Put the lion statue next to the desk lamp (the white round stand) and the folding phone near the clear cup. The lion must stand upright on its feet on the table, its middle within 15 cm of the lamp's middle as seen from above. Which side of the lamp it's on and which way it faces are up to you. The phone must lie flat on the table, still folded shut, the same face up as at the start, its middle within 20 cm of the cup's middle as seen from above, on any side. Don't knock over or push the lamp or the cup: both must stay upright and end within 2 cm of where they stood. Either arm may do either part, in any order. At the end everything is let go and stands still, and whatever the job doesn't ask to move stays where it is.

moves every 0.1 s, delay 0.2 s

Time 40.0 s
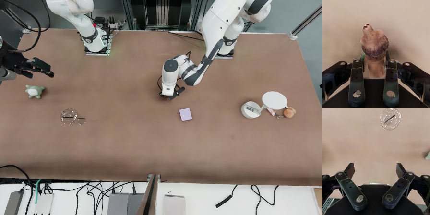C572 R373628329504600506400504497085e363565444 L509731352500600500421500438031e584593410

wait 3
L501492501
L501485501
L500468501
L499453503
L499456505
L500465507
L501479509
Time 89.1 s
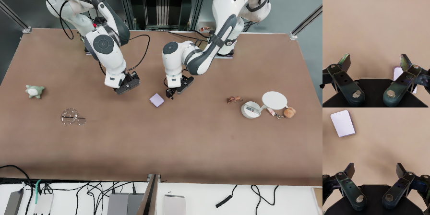C572 R450684343502600504414503450085e381573430 L525706341519596479428499430085e593581419

R534525498498495501500 L535486514504502502500
R535526498498495501500 L536485514503502502500
R539529499498494501500 L540485514503502502500
R533524499498496501500 L533486512503502502500
R535526499498495500500 L535485512503502502500
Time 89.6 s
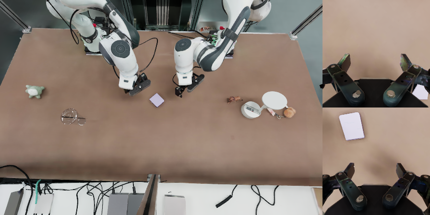C572 R462692345501600503418502443085e387577424 L538703343519596480428500431085e600575425

R534525498498495500500 L534485511503501503500
R533524498498495500500 L534486511503501503500
R531523498498496501500 L531487510502502503500
R524518497498497501500 L523489509502502502500
R521515496498497500500 L518489509502502502500
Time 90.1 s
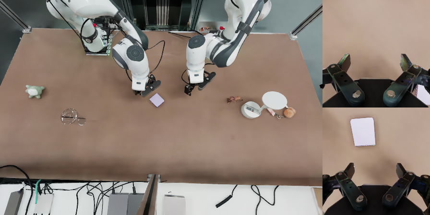C572 R473701347501600502422502437085e393583420 L552700345519596481428501431085e606570431

R518513496498497500500 L514490508502502502500
R516511496498497500500 L511491507502502503500
R515510497498497500500 L510492506502502503500
R514509497 L510492506502501503500
R513509497499498500500 L509492505502501502500
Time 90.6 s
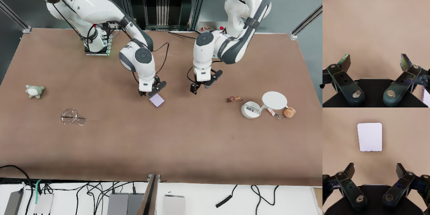C572 R479705348500600502425501434085e397587417 L559698346519596481428501431085e609568436

R512509497499497500500 L508492505502502502500
R512510497498497501500 L508492505502502503500
R510508497498497501500 L505492505503502503500
R508507497 L503493504502502503500
R505505496 L501493504502502502500
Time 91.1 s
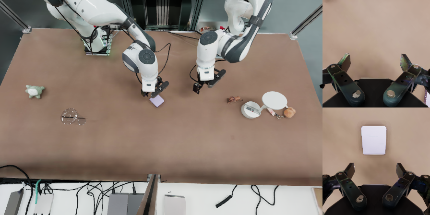C572 R483707348500600501426501432085e398589416 L563697347520596481428501431085e611567438

R503503496 L499494504502502502500
R502503496 L498494504502502502500
R502503496 L498494503502502502500
R502503497 L499494503
R503503498 L500496502
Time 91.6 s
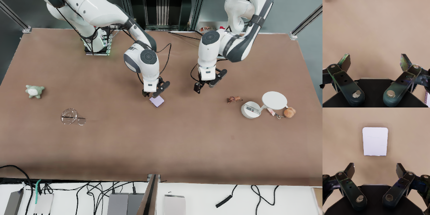C572 R484708348500600501427501431085e399590415 L563696347519596481428501431085e611566439

R502502499 L501498502
R502501500
hold
hold
hold
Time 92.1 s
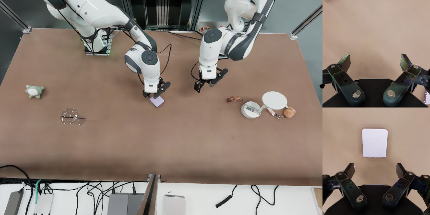C572 R484709347500600500428500431085e400591415 L563695348517597482427500432085e612566440

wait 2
R504511496
R509523493500501500500
R513535490
R515544488
R514547487500502500500
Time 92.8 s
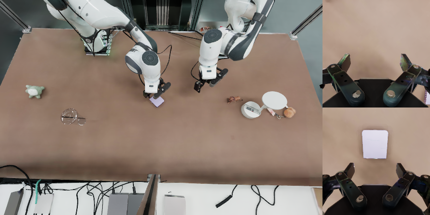C572 R485711347500600500427500431085e401593414 L563695348517597482427500432085e612566441

R512544488
R509535489
R506527492
R504520493
R502515495
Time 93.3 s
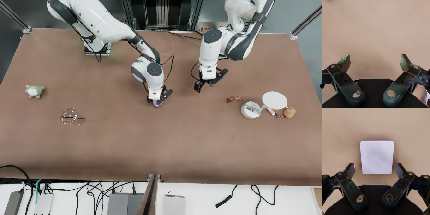C572 R489727344500600500426500433085e406603409 L563695348517597482427500432085e612566441

R501511496
R500509496
R500509496
R500510496
R500510497
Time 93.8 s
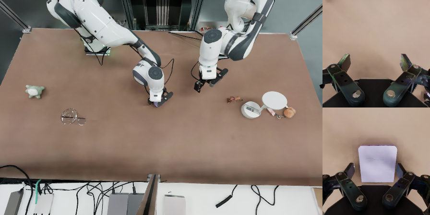C572 R490732344500600500426501433085e408607407 L564695348517597482427501432085e612566441

R500510497
R499507497
R499505497
R499503497
R499502497
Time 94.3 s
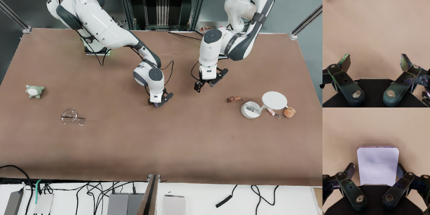C572 R490735344500600500426501433085e409609407 L564695348517597482427501432085e612566440

R499501497
R499501497
R499501498
hold
hold
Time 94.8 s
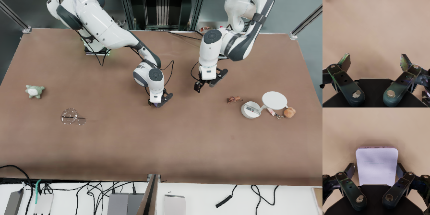C572 R490735343500600500426500433085e409609407 L563695348517597482427501432085e612566440

hold
hold
hold
R500500500501500500460
R500500500501500500460
R500500500501500500460
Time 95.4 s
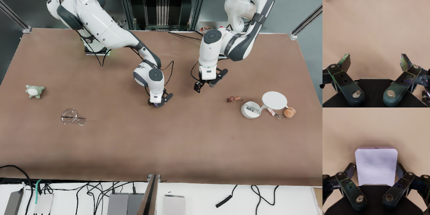C572 R490736343500600500426500433084e409609407 L563695348517597482427501432085e612566440

R500500501501500500460
R500500501501500500460
R500500501501500500460
hold
hold
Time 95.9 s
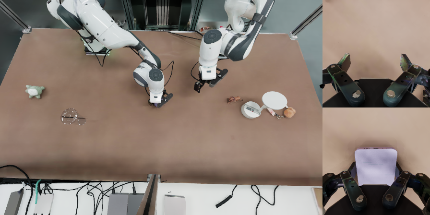C572 R490736342500600500426500433075e409609407 L563695348517597482427501432085e612566440

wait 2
R500493501
R500485501
R500469501
R500453502
R499456503
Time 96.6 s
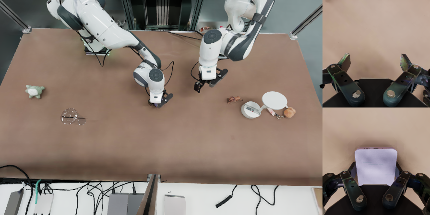C572 R490735342499600500426499433075e409609407 L563695348517597482427501432085e612566440

R497464505
R495476506
R494487507
R494492508
R494493507
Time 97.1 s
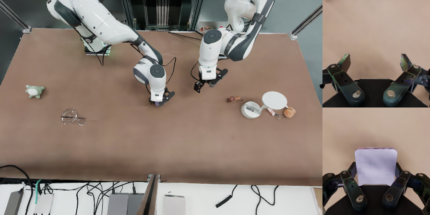C572 R492726341499600499426499433075e408606408 L563695348517597482427501432085e612566440

R494492506
R496493504
R497495502
R499498501
hold
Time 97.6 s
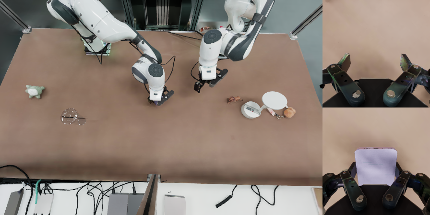C572 R490724343500600501426500433075e407604409 L563695348517597482427501432085e612566440

R502503499
R503503498
R503502497
R503502497
R503502497
R503502497
R503502498
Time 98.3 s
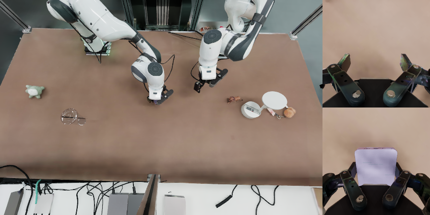C572 R489723343499600501426500433075e406602409 L563695348517597482427501432085e612566440

R502503498
R502503498
R487502494
R473501490
R459499486
R449497486
R445493489
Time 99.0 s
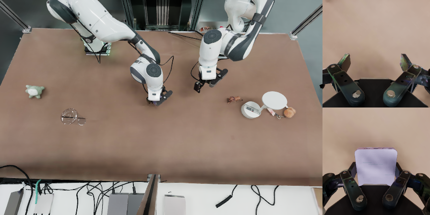C572 R487724341500600500426500433075e405602408 L563695348517597482427501432085e612566440

R444489493
R445487496
R445487498
R445487498
R445488497
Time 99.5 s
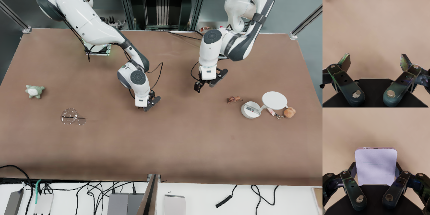C572 R470725333501600501426501433075e397598406 L563695348517597482427501432085e612566440

R445489496
R446489496
R446489496
R447489496
R447489496
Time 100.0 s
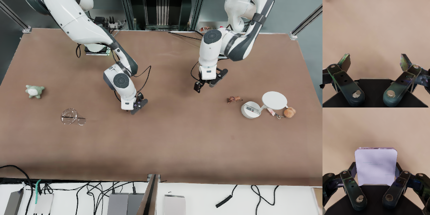C572 R451724329501600501426501433075e389593406 L563695348517597482427501432085e612566440

R448489496
R448489496
R448489496
R449490496
R449490496
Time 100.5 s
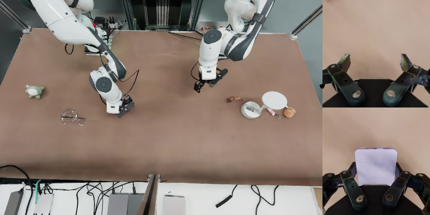C572 R433723323501600501426501433075e381590406 L563695348517597482427501432085e612566440

R449491496
R450493495
R450495495
R451497495
R456502497
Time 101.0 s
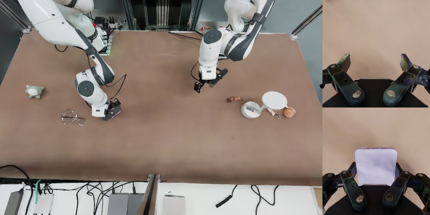C572 R415723318501600501426501433075e375588406 L563695348517597482427501432085e612566440

R462506498
R470508500
R481507501
R490511502
R496513502
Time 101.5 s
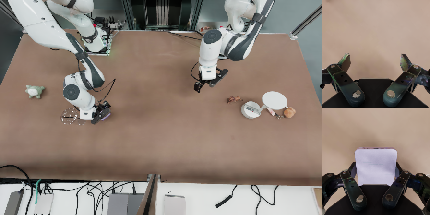C572 R399725315500600500426500433075e370588405 L563695348517597482427501432085e612566440

R498514503
R497513502
R497509502
R497508501
R497507501
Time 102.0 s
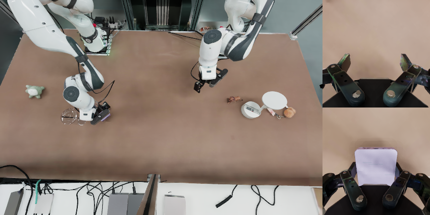C572 R397730315501600501426501433075e369590403 L563695348517597482427501432085e612566440

R498507500
R498507500
R498506500
R498504500
R498502500
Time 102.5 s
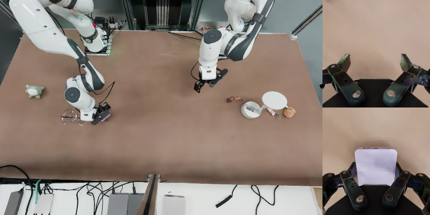C572 R397733316501600501426501433075e369591402 L563695348517597482427501432085e612566440

R498500499
R498499499
hold
hold
hold
hold
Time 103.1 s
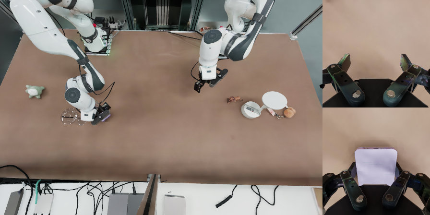C572 R397734316501600501426501433075e369592402 L563695348517597482427501432085e612566440

hold
hold
hold
hold
hold
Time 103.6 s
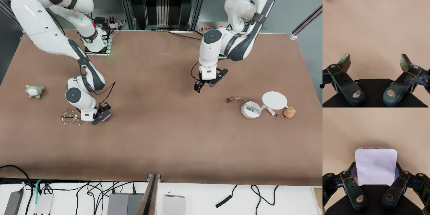C572 R397734316501600501426501433075e370592402 L563695348517597482427501432085e612566440

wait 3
R500502501
R500505501
R500505501
R500506501
R500506501500501500514
R500506501500501500510
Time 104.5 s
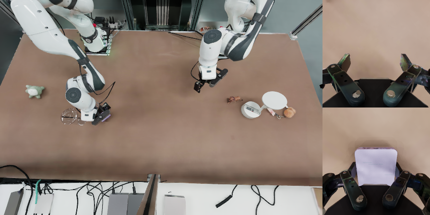C572 R397733315500600500426500432075e370592402 L563695348517597482427501432085e612566440

R501506501500501500510
R501506501500501500506
R501506501
R501506501
R501505501
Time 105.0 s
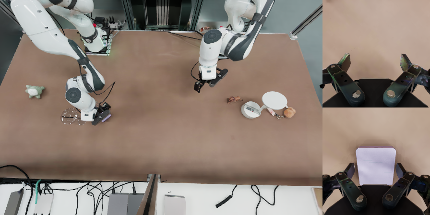C572 R397734315500600500426500432085e370592402 L563695348517597482427501432085e612566440

R501504501
hold
hold
hold
R499485500
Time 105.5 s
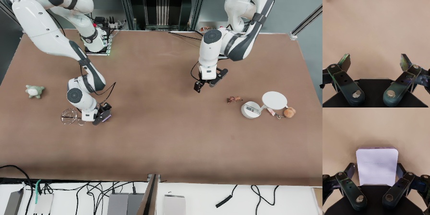C572 R397735316500600500426500433085e370592401 L563695348517597482427501432085e612566440

R499472500
R499451500
R500433503
R502419510
R505412517
R511413528503500498500
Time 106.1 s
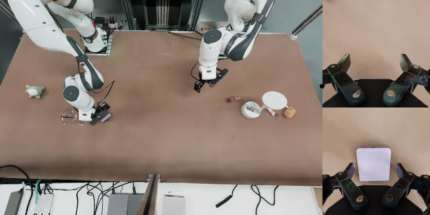C572 R397726313499600498426498433085e370588405 L563695348517597482427501432085e612566440

R514418537503500497500
R511444535503500497500
R506468529503500497500
R502488522503500497500
R501499517504501497500
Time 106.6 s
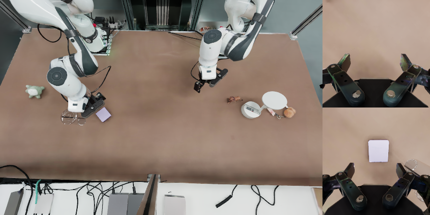C572 R400698317498600497426496433085e369576419 L563695348517597482427501432085e612566440

R502501513504501497500
R502499511503501497500
R501497508502500497500
R501496506
R500495505
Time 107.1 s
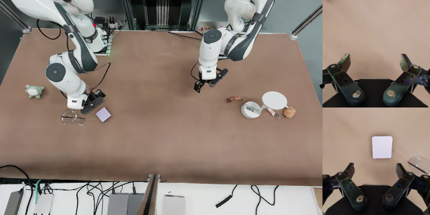C572 R401697321499600499425499434085e369575422 L563695348517597482427501432085e612566440

R500495504
R500496502
R500498501
hold
hold
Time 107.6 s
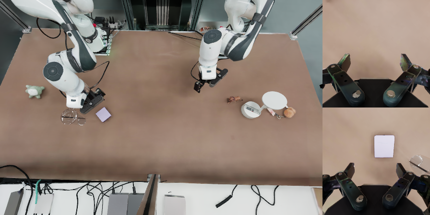C572 R401696322501600500426500433085e369574423 L563695348517597482427501432085e612566440

hold
hold
hold
hold
hold
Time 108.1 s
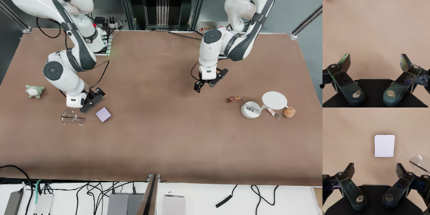C572 R401696322500600500426500433085e369574424 L563695348517597482427501432085e612566440

hold
hold
hold
hold
hold
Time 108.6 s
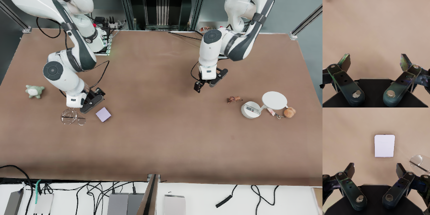C572 R401696322500600500426500433085e369574424 L563695348517597482427501432085e612566440

hold
hold
hold
hold
hold
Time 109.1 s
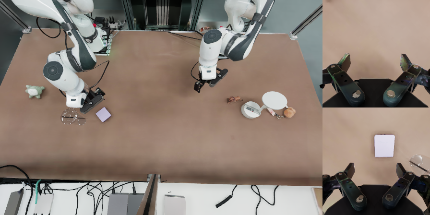C572 R401696322500600500426500433085e369574424 L563695348517597482427501432085e612566440

done
